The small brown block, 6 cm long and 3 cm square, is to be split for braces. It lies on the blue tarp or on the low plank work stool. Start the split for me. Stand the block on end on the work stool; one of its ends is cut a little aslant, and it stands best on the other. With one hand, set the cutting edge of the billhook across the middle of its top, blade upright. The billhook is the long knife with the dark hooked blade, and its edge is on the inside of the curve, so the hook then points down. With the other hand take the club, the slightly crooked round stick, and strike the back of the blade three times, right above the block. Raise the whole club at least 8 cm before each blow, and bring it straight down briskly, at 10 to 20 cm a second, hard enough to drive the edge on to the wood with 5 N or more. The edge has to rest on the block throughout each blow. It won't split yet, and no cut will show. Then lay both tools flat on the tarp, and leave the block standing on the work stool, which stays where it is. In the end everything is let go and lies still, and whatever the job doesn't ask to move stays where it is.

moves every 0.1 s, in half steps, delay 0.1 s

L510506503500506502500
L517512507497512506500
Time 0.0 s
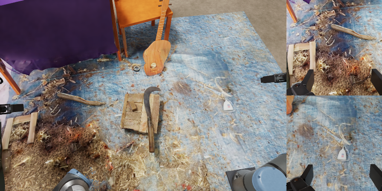C561 R635667358494587549599501512087 L371667325493588548599502510088

L544530517494528513500
L562544521491538519500
L588564531488554527500
L598570535487562531500
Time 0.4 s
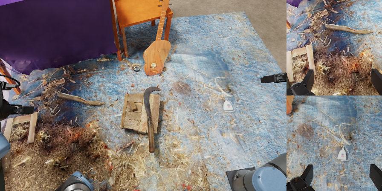C561 R635667358494587549599501512087 L383675329494589545598515484088

L607578540487570534500
L607578540487570534500
L609578540485568534500
L610578538485568534500
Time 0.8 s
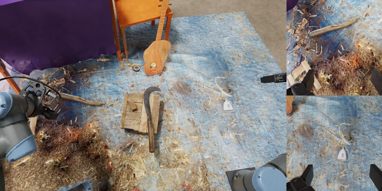C561 R635667358494587549599501512087 L400687336493591541580530448088

L610578538487568534500
L608578538489568535500
L607576540489568535500
L607578540489568537500
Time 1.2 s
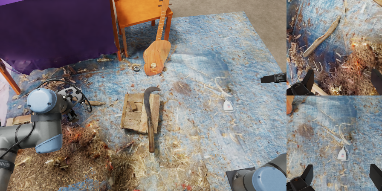C561 R635667358494587549599501512087 L420700343489592537543538418088

L608578538489568537500
L610578538491568537500
L609576540491568537491
L609574542493568537491
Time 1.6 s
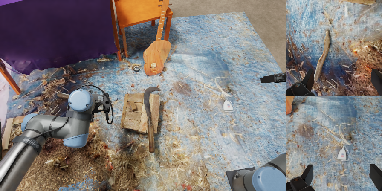C561 R635667358494587549599501512087 L442716351483591538490536407084

L609574542493568537487
L609576540494568538495
L609576540494568538491
L609576540496568538495
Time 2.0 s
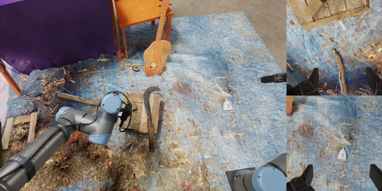C561 R635667358494587549599501512087 L459728357479588542450527418074

L609576542496568538491
L609576542496568538495
L598566537495560534493
L586558531496552530500
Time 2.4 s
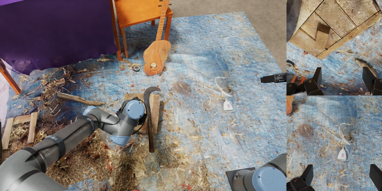C561 R635667358494587549599501512087 L478741365478584549416510446066

L558540521497534520500
L538528514498524514500
L515512506499510506500
L508506503
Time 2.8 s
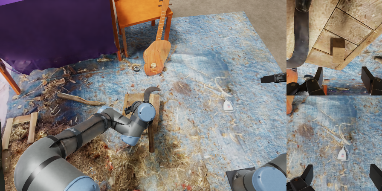C561 R635667358494587549599501512087 L486747367478583551408500461063

hold
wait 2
L499514508
L496528514
L488560527500502500491
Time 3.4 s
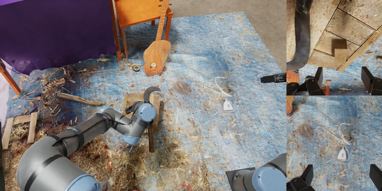C561 R635667358494587549599501512087 L486749369478583551408500461063

L483580534500502500491
L481582534500502500490
L486564526
L491546519
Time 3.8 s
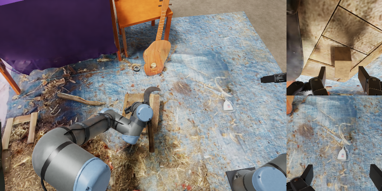C561 R635667358494587549599501512087 L483762375479583552407500462053

L491540517
L495522509
L497508504
L500500500500500500460
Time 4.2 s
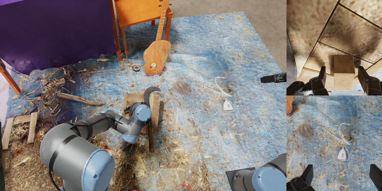C561 R635667358494587549599501512087 L483766376479583552407500462053

L500500500500500500460
L500500500500500500460
L500500500500500500463
L500500500500500500472
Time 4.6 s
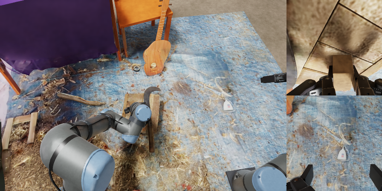C561 R635667358494587549599501512087 L483766376479583552407500462029

L500500500500500500472
L500500500500500500472
hold
L500484500
L500468500
L500436500499496494490
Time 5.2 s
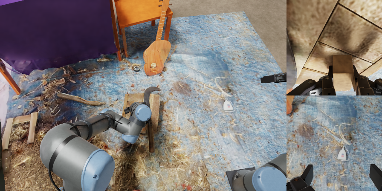C561 R635667358494587549599501512087 L482764376479583552407500462029

L502418500500490486490
L502424502500478470490
L502448502502470458490
L502476502502462446490
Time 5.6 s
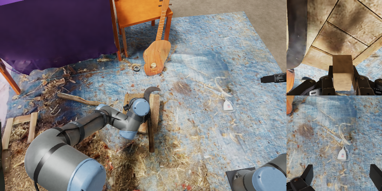C561 R635667358494587549599501512087 L483752376489586550415518450029

L502488498500458441490
L504496501501454437490
L504496501501454436490
L502496500499454435490
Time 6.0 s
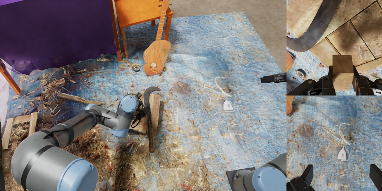C561 R635667358494587549599501512087 L484751376506587549441543432029

L502496500497456437490
L502494500495456437490
L502496500493458436490
L502496498489460434490
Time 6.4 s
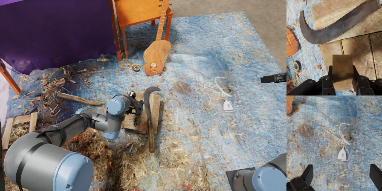C561 R635667358494587549599501512087 L485750376529580552487557419029

L504496499487462435490
L504498499484462433490
L502498500482464433490
L502500500480466432490
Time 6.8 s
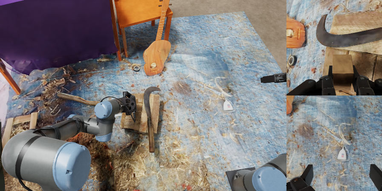C561 R635667358494587549599501512087 L485749377546571553525548416028

L502500500480468432490
L502500498480470432490
L500502498480470432490
L500522498483478449490
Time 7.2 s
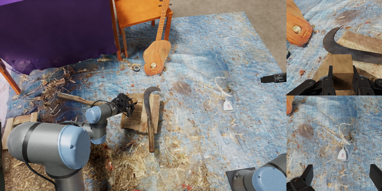C561 R635667358494587549599501512087 L486749377563554556556520419028

L500540500489484464490
L500550500494492483490
L500544502497496492490
L500526500
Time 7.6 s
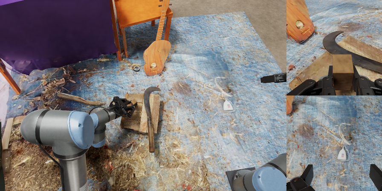C561 R635667358494587549599501512087 L486756377567547558563506423028

L500512500
hold
hold
L498504500502498500490
L498510500502498498490
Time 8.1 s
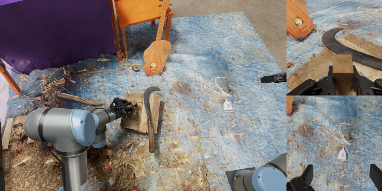C561 R635667358494587549599501512087 L486758377567546559564506423028

L498514500503496496490
L500516498
L500508500
L500504500
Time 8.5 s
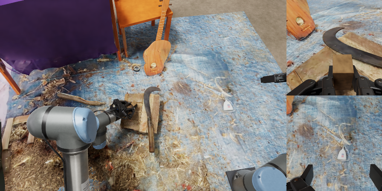C561 R635667358494587549599501512087 L486760376566545560565506424028

L500500500500500500526
L500500500500500500526
L500500500500500500526
L500500500500500500520
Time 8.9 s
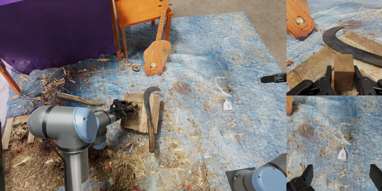C561 R635667358494587549599501512087 L486760376566545560565506424047

L500500500500500500507
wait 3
L491488493
L480478483
R486510498502500500500 L459440462
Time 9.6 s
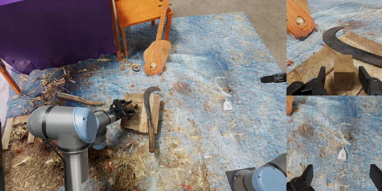C561 R635667358494587549599501512087 L485758375566545560565505424055

R470518496504500501500 L445414449
R431544490510502501500 L439388451498496500500
R403560486514502500500 L441388463494492497500
R375578482518502501500 L435430490479472495500
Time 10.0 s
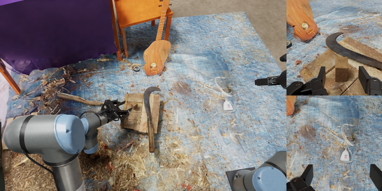C561 R622676356494584554599500511087 L473740367565546561568503426055

R371580481518502501500 L426474511465456491500
R365584480520504503500 L417516530453440491500
R367584481518504503500 L414522532453438489500
R365584480520502503500 L414528536451436489500
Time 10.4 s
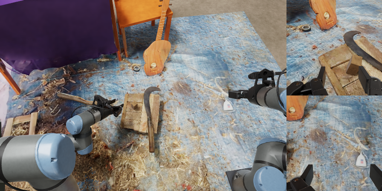C561 R601689353494577563600500509087 L461740371548558566586484452055

R367584481518502501500 L416528534451438489500
R365584480520502501500 L414528536455436491500
R365584480518504501500 L412528536457434492500
R365586480518504501494 L412528536460432494500
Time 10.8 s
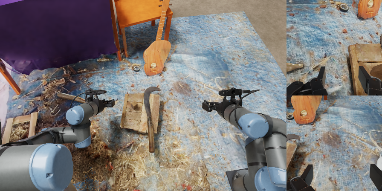C561 R577703350494569572600500508087 L445746377526575561595470496055

R365586480518504501494 L412526536462432496500
R367586481520502501489 L410528537468430499500
R368586479520502501494 L408532537469428502500
R368586479520502501489 L406534537471426506500
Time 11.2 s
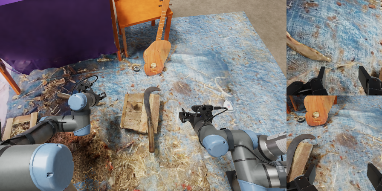C561 R553719346495560580600500506076 L429751384503587549586473543055

R365584480518504501494 L404532536473424508500
R365582480518502503489 L404534536476424511500
R363584480518502503494 L403534538478422513500
R372580479518502503489 L408532535480428515500
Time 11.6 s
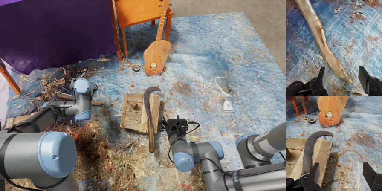C561 R529734343496551586600500504065 L411757390478593530557488581055

R375576482518504501494 L414528532482432514500
R411556487514502500493 L438522521486454510500
R439540491510500499500 L459514516491468505500
R476516497 L483508506495488503500
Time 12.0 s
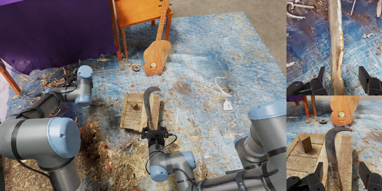C561 R511746340497542591600500503058 L399761395464593511526499597055

R486506498 L492504503498494502500
hold
hold
hold
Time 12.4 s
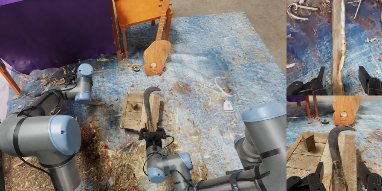C561 R510746340497542591600500503057 L398762395463593509525500597055

hold
L496512499
L490524501
R500516500500500502500 L477552505
R500530500 L467574505
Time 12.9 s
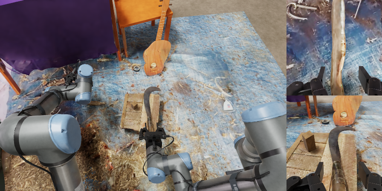C561 R510747340497542591600501503057 L396767396463593510525500597055

R500564500501502506495 L465580505
R498584500501502508495 L469572504
R500584500501500508495 L475558502
R500566500 L479552503
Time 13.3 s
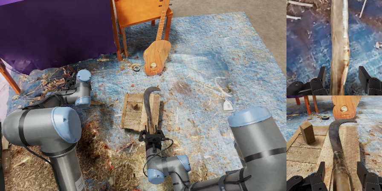C561 R509760340495542591600506502052 L391779397463593510525500597055

R502548500 L486540502
R502542500 L488536502
R500524498 L492518501
R500510498 L496508499
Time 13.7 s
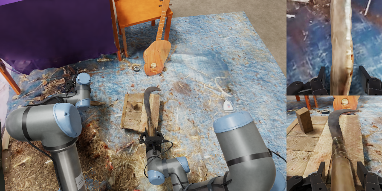C561 R509767340495541591600506503052 L389785397463593509525500597055

R500500498500500500460 L498498500500500498460
R502500500500500500460 L500500500500500498460
R502500500500500500460 L498498500500500498460
R502500500500500500464 L500498500500500500461
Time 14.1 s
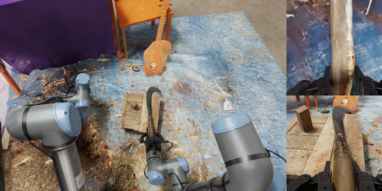C561 R509767340495541591600506503032 L389785397464593509525500597036

R502500500500500500467 L500498500500500500464
R502500500500500500468 L500498500500500500464
R502500500500500500468 L500498500500500500464
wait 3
R500484500 L500484500
R500468500 L500466500
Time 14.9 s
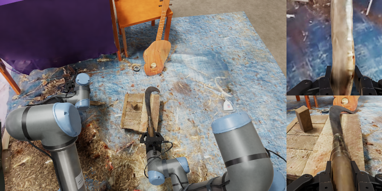C561 R509766340495541591600506503032 L389783397464593509525500597036

R500426502497498504490 L500422500
R501398504495496509490 L500392502
R504382513484488524490 L508368499502504500490
R505388521474480537490 L517370496500510500490
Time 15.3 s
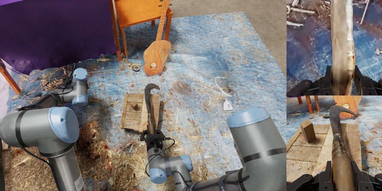C561 R509751340490544589599511505032 L389768397464593509525500597036

R506392527464472549490 L536380489500520498490
R506390529462468555490 L547390485498526498490
R508398529459468559490 L576406475498540498490
R508406529459466561490 L598416466496552497490
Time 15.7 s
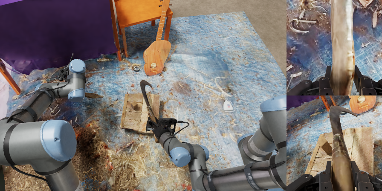C561 R511732345458555572588545516032 L397747395467593514540500592036

R506432529459468559490 L624436455497566495490
R508450529459468559490 L632444453497572493490
R508480529459468557490 L639454450497574495490
R510498528459468557490 L638452452499574496490
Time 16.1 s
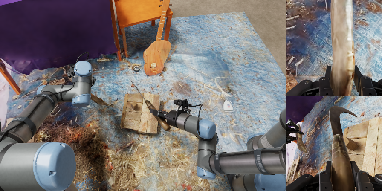C561 R512723350423548542557581514032 L423735385480595525578500562036

R508516527461468557490 L639454450500576498490
R508522529459470559490 L639452450500576498490
R508538527464472553490 L641452450502578500490
R508548525467474546490 L641452450504576501490
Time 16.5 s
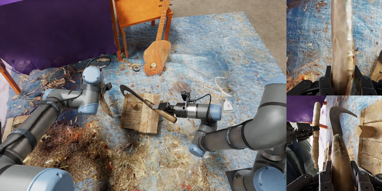C561 R513727355405527518528596501032 L445727378493595531597499525036

R506560515479482531490 L639454448506576499490
R504566513485488520490 L639454450506576499490
R501560504495496509490 L622460455506568501490
R501550504 L607464461506560501490
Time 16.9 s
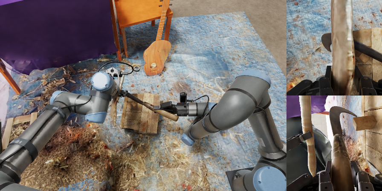C561 R514738357401514507513599492032 L470719368509593535598499478036

R500526500 L572474474504540501490
R500510502 L551482483502526500490
L521492495502510500490
L510498497
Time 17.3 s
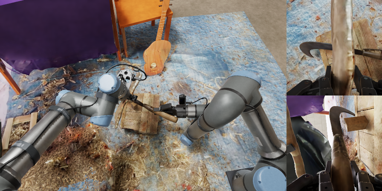C561 R514742357401514507513599493032 L480715365515593534591500459036

hold
hold
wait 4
R500500500509498495490
R500502500518496490490
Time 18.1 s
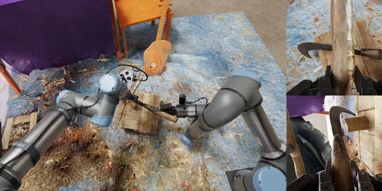C561 R514741357401514507514599496032 L480715365515593535591500459036

R500506498537490481490
R500508498548486475490
R500506498546486474490
R500504498533490481490
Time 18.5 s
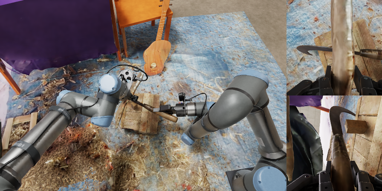C561 R514742357403525505526594520032 L480715365515593535591500459036

R498504498516496490490
R498502498507498497490
hold
hold
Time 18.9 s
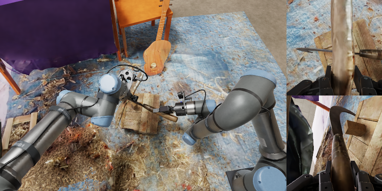C561 R514742357404528506529592528032 L480715365515593535591500459036

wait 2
R500504498
R500508498
R500510498502500500490
R498510500
R498510500504498499490
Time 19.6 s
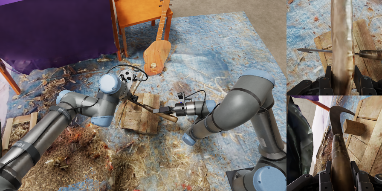C561 R514744357404528506529592528032 L480715365515593535591500459036

R498508500
R500510500
R500510500
R500510500
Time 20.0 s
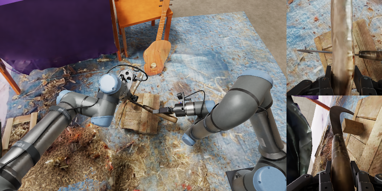C561 R514746357404529505529591529032 L480715365515593535591500459036

R500508500
R500504502
R500504500
R500504500
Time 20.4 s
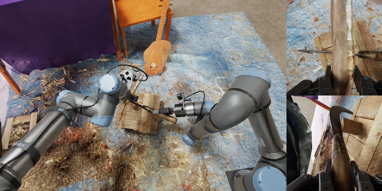C561 R513746357404529505529591530032 L480715365515593535591500459036

R500506500
R500506500
R500506500
R500504500
R500504500
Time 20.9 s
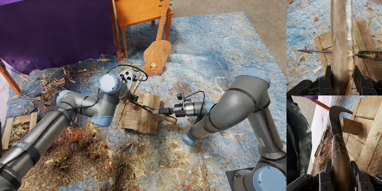C561 R513747357404529505529591529032 L480715365515593535591500459036

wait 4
L498532502499502504490
L496564501499504510490
L496590501499502510490
R502502500 L498590500
L500586500
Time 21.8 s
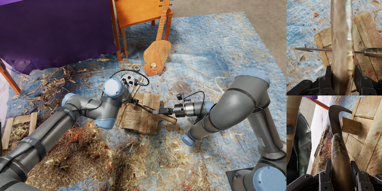C561 R513747357404529505529591529032 L480730365512593534591504458036

L500582498
L500578500
L500578500
L500550500
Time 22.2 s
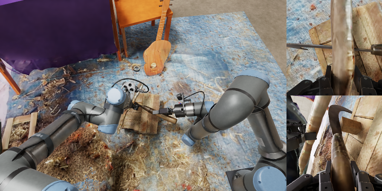C561 R513747357404529505529591530032 L480744365512593534591504458036

L500522500
L500456498
L500412498496500501490
L500362500492500503490
